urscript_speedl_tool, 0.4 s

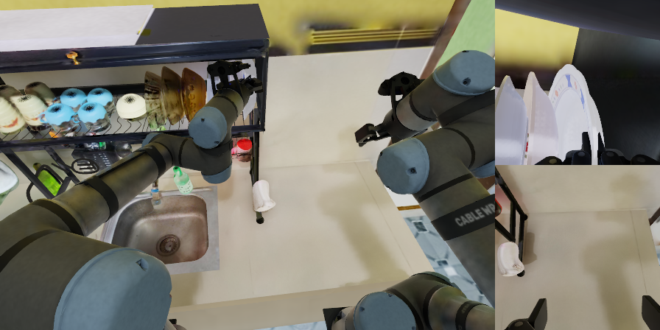R 333 487 521, -2 89 45, 100 -1 7, 88. L -8 400 708, 28 17 95, 95 -21 -24, 7. Camera 1261, -2 74 67, 100 3 0

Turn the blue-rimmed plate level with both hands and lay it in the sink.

speedl(in_tool([0.000, 0.000, 0.000, 0.00, 0.00, 0.00]), a=5) # right
rq_move(0) # right
speedl(in_tool([0.001, 0.001, 0.000, 0.00, 0.00, 0.00]), a=5) # left
rq_move(254) # left
